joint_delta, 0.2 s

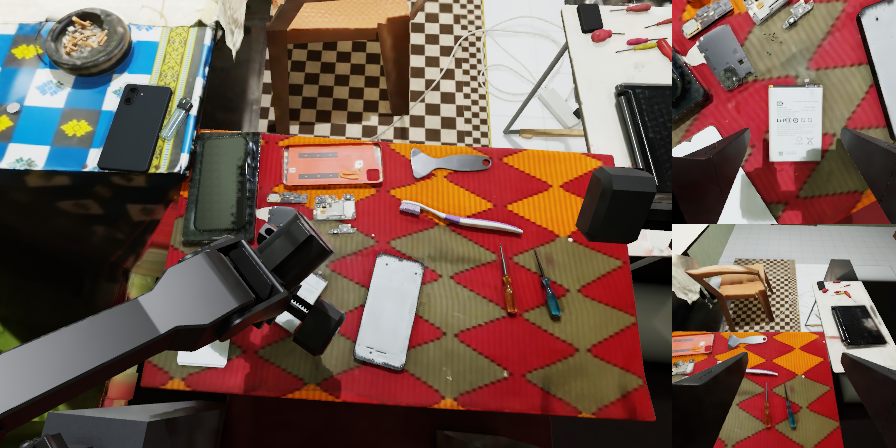R joints 1 70 73 -45 1 0, 350 -307 275, 74 -1 -67, 1 -100 2, 86. L joints -46 98 61 -38 -5 -16, 254 67 45, 24 -13 -96, -49 -87 0, 86. Camera 133 -14 677, 34 3 -94, 8 -100 0

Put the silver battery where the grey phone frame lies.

L499514495519500499491
